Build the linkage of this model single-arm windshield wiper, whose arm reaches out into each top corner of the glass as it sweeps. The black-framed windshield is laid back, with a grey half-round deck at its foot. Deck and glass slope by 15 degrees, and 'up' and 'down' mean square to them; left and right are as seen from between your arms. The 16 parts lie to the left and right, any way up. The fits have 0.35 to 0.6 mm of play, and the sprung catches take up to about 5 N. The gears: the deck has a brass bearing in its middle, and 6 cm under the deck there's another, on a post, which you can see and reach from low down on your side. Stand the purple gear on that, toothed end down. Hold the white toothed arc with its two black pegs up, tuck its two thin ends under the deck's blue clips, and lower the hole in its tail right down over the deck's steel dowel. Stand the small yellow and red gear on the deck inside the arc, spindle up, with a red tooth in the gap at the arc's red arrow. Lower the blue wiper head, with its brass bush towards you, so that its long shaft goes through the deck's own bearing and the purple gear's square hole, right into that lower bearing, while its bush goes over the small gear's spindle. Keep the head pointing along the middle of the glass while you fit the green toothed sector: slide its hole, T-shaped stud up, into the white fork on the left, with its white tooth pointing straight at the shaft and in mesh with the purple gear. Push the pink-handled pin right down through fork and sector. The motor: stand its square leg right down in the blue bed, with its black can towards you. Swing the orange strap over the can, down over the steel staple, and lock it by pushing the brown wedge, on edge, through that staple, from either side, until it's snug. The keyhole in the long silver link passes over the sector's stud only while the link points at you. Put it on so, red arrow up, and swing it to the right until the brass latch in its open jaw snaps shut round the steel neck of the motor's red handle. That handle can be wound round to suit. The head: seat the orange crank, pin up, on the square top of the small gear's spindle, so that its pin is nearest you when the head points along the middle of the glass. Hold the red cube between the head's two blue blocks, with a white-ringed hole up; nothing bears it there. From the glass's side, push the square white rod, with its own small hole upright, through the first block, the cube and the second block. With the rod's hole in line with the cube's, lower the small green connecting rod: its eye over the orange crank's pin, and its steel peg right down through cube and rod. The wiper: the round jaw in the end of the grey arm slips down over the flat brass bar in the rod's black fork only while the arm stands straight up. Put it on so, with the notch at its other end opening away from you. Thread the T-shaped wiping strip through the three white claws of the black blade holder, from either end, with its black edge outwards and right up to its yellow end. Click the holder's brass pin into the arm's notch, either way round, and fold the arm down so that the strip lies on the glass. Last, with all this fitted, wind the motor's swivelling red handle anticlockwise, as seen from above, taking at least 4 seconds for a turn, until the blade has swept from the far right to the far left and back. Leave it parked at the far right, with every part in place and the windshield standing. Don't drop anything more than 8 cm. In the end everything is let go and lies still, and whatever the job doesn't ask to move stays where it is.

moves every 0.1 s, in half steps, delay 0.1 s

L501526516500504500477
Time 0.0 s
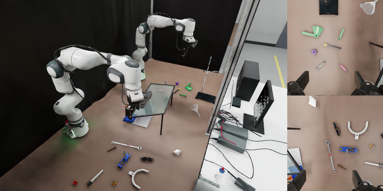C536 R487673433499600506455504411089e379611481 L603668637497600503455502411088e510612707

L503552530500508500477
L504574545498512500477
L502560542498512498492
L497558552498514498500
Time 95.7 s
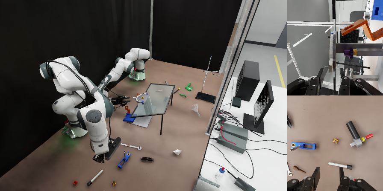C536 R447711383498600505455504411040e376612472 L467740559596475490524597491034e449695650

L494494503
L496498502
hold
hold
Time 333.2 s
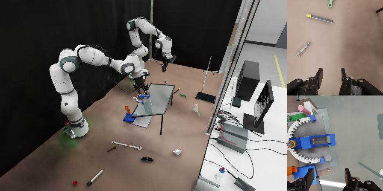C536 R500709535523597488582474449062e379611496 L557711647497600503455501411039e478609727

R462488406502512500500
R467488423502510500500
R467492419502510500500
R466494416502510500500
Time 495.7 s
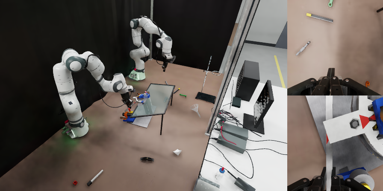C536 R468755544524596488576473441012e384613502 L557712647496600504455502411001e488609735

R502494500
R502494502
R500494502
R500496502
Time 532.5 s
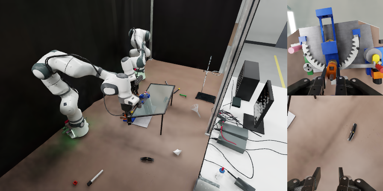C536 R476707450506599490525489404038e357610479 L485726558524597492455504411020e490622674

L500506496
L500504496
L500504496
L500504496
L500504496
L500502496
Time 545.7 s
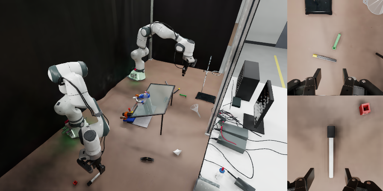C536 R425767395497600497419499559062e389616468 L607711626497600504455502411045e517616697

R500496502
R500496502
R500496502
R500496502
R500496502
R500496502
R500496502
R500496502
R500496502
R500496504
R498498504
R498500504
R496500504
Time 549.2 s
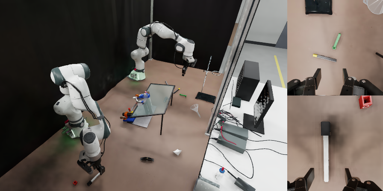C536 R424773397499600498419500559062e393619465 L606711626496600504455502411045e517616697

R505530484
R505524484
R507522485
R507520485
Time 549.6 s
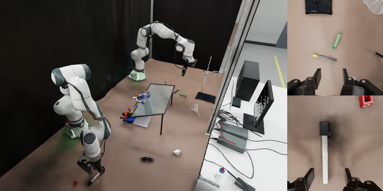C536 R423775398499600498419500559062e394620465 L606711626496600504455502411045e517616697

R505520486
R503516488
R501510492
hold
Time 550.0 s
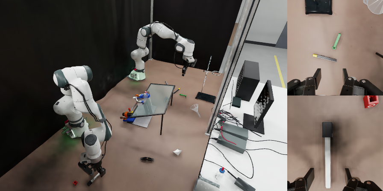C536 R424778396498600497420500559062e397621463 L606711626496600504455502411045e517616697

hold
R500492504
R500492504
R500492504
R500492504
R500492504
R500492504
R500494504
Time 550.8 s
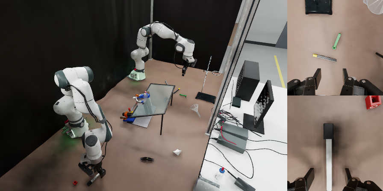C536 R424778395497600497420499559062e398622463 L606711626496600504455502411045e517616697

R497494506
R495498506
R495500508
R495500506
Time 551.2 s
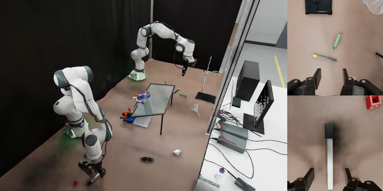C536 R425777395498600497420500559062e397622463 L607711626497600504455502411045e517616697

R498500504
hold
hold
hold
R500500500500500500460
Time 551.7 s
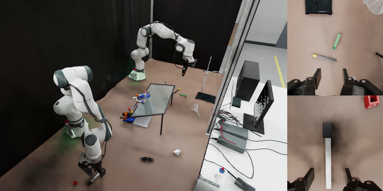C536 R424777396498600497420500559062e397622463 L606711626496600504455502411045e517616697

R500500500500500500460
R500500500500500500460
R500500500500500500460
R500500500500500500469
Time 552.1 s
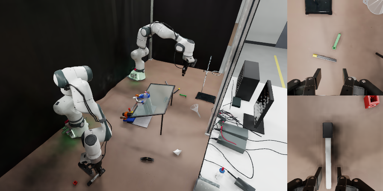C536 R424777396498600497420500559027e397622463 L606711626496600504455502411045e517616697

R500500500500500500479
R500500500500500500488
R500500500500500500491
R500500500500500500491
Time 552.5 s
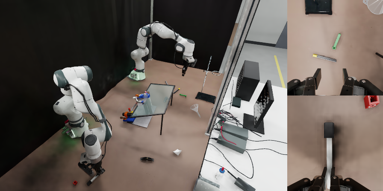C536 R424777396498600497420500559010e397621463 L606711626496600504455502411045e516616697

R500500500500500500491
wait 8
R502470500 L479488484498516496506
R502440502500498498491 L457476470497530492506
R504440502 L456476472497528492506
R519428516503490492491 L446470475499532490500
R530424527503482488491 L446468479499536488500
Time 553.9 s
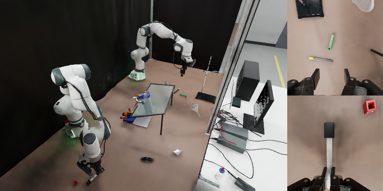C536 R424771395499600497418501558010e392619465 L602709621498600501445500416051e514615698

R532432527503480488491 L453472484501534488500
R539430532501472484491 L450468481501538486500
R545430534504464480491 L444466477501542484500
R535446529501470484491 L457472484501534486500
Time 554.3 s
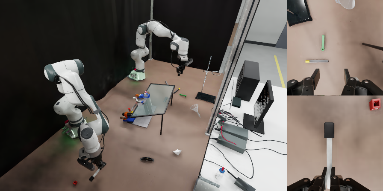C536 R429761398507600500413506549010e382614469 L594705616502600498431500427051e509613701

R543446534504470480491 L453470482501536484500
R552446543504468478491 L452466479501538484500
R549456537504472482491 L461472484501532484500
R554452543504472480491 L455470482501534484500
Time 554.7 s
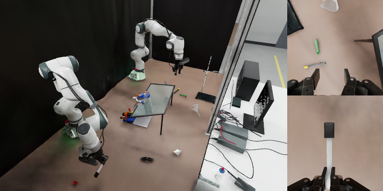C536 R435753402516599503407514533010e374611473 L585701611506600495419502441051e504611704

R560450550504468478491 L452468477501538484500
R552458545504474480491 L461472482501534486500
R554454551504472480491 L458468480501536484500
R557452557506470478491 L454466478499538484500
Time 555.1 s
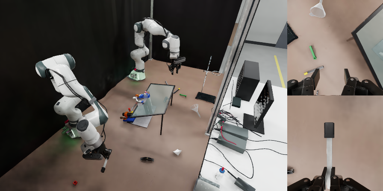C536 R441747409524597509404522518010e368610476 L578697605509599492410505457051e500610707

R552458551504474480491 L462470480501534484500
R553456555504472480491 L456468478499534484500
R553454559504470478491 L454466476499536484500
R549458555504474480491 L460470480499534486500
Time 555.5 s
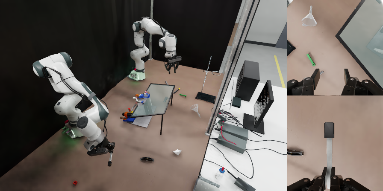C536 R448741417532594515405531504010e363610478 L570693600512598487404509473051e496609710

R549456561506472480491 L458468478499536484500
R548454565506470478491 L456466476499536484500
R545458558506474480491 L460468476499534486500
R546458563504474480491 L456468474499534486500
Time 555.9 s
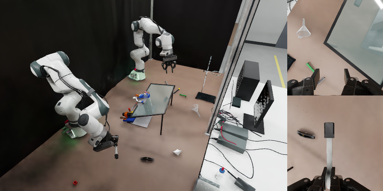C536 R455735426537590523409541489010e358610479 L562688595514597483401513491051e494608712

R546456569504472478491 L454466472499536486500
R542460566504474480491 L458470474499534486500
R540458570506474480491 L454468472499534486500
R540456572506472478491 L454466472497536486500
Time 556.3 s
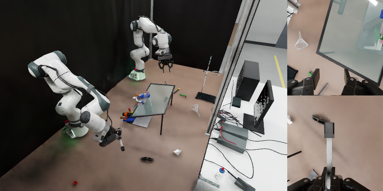C536 R460729436542585531416549476010e354610479 L554684590516596479402518509051e492608713

R538458570506474480491 L456468472497534486500
R537458574506474480491 L454468472497534488500
R535458578506474480491 L453468470497534488500
R533458575506474480491 L455468470497534488500
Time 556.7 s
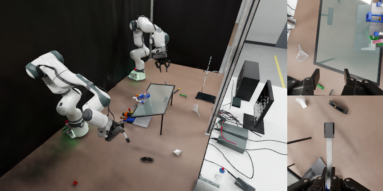C536 R465723447544580540426558465010e350610479 L547680585517595474406523526051e490608714

R531458577506474480491 L453468468497534488500
R531456579506474478491 L453466466497534490500
R529458581506474478491 L453466466497534490500
R527458583506474480491 L453464464497534492500
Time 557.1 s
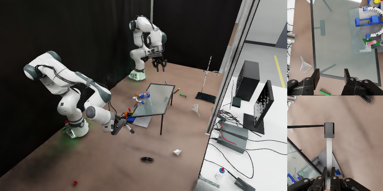C536 R469718460545575549439565455010e347611478 L539677580517594469414529541051e489608715

R524458585506474480491 L451464461497534492500
R522456586506474480491 L450464459497536492500
R520456588506474480491 L450464457497536494500
R518458588506474480491 L450466455497534494500
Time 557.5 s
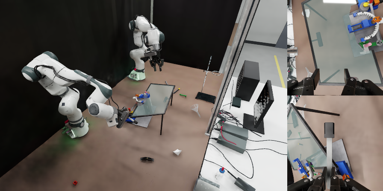C536 R472712473543569558453572448010e344612476 L532673576516592465424534556051e488608715

R516458590506474480491 L452468453497534494500
R512468563505482486491 L465476461496524498500
R510468563505484486491 L464478458498526498500
R510466569505482486491 L464480455498528498500
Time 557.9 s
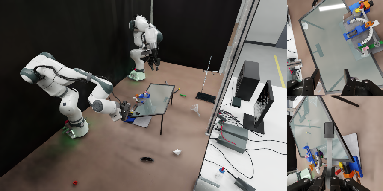C536 R473707486540564565468576444010e342613474 L525669572514591461436538566051e488608715

R509462581505478484491 L457478448496532496500
R510470565505484488491 L466484453498524498500
R508470567503484488491 L465486449498524498500
R505468573503484486491 L463488444498528498500
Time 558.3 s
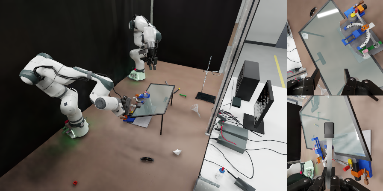C536 R473703496537560571480579443010e341614472 L520667569512590458447541574051e488608715

R502464585505480486491 L459486440498532498500
R504470569503486488491e500500500 L469488447498524498500
R502470570503484488491e502500500 L467490445498526498500
R499470574503484488491 L465488445498528498500
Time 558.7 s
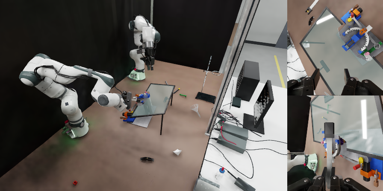C536 R472698507533557576492581443010e340614470 L515665564509589456459544580051e488608713

R498468584503480488491 L459488440498532496500
R500474566503486490491 L467490447498524498500
R500474570503486490491 L467492445498526498500
R501470574503484488491 L465494445498528498500
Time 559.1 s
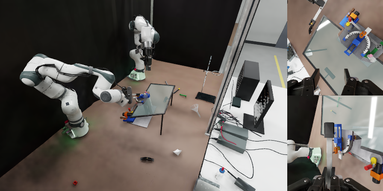C536 R470695518528554580504582443010e340614470 L510664560506589454472546584051e489609710

R498466586503480486491 L461494440496532498500
R502472570503486490491 L469494447498524500500
R506480543502494496491 L461498440498530498500
R512486519 L454500433497540494500
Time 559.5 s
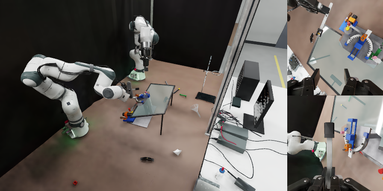C536 R468692529523551583514583445010e341615469 L505663556502588452485548587051e490609707

R518490506 L447502423497548492500
R518490504 L443506416497552492500
R518490504 L448520415497544494500
R518490504 L457528418496536496500
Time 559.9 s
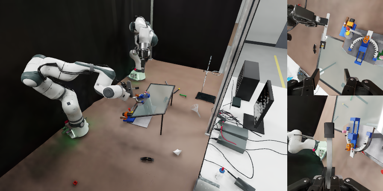C536 R468691530523550583515583446010e341615468 L498663549496587451508549587051e491610702

R516492503 L465532424498528498500
R512498503 L473526439498520500500
R510502503 L481522448500512502500
R508506501 L486520457500506504500
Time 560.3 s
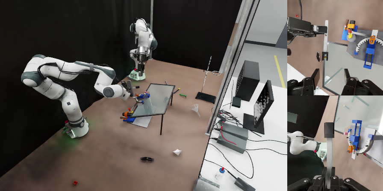C536 R469689530524549584516583447010e341615468 L494668542492587451522550584051e493612695

R506506501 L489518463
R506508501 L489518465
R504506500 L491518465
R504506498 L489518465
